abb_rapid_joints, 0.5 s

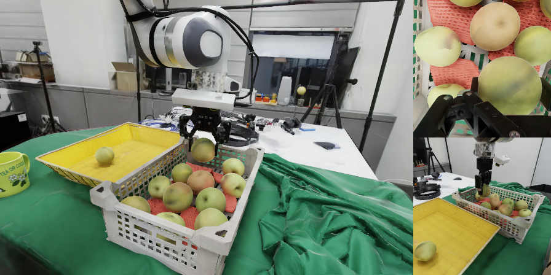R joints -8 24 0 -121 3 145 -23, 569 -82 126, -1 2 -100, -22 97 2, 70. Camera 93 -297 357, 86 38 -34, 42 -91 5
MoveAbsJ [-8.0,24.4,-0.4,-121.4,3.2,144.8,-23.5], vmax, fine, tool0;
g_MoveTo 70.3;

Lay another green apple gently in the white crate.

MoveAbsJ [-10.9,31.6,0.1,-116.8,1.4,147.9,-32.3], vmax, fine, tool0;
g_MoveTo 30.5;
